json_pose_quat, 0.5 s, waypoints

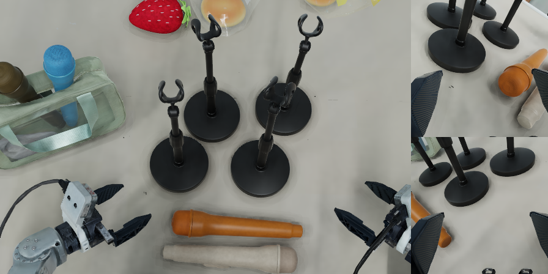R 296 -208 90, 63 70 -33, 65 -71 -27, 83. L 271 173 86, 59 -76 -28, -67 -65 35, 83. Camera 59 35 903, 38 2 -92, 5 -100 0
{"right": {"position": [0.296, -0.208, 0.090], "rotation": [0.309, -0.784, -0.220, -0.492], "gripper": 0.083}, "left": {"position": [0.271, 0.173, 0.086], "rotation": [0.362, 0.770, -0.211, 0.481], "gripper": 0.083}}

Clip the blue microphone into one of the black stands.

{"right": {"position": [0.330, -0.122, 0.113], "rotation": [0.251, -0.733, -0.227, -0.590], "gripper": 0.054}, "left": {"position": [0.326, 0.207, 0.121], "rotation": [0.205, 0.811, -0.125, 0.533], "gripper": 0.070}}
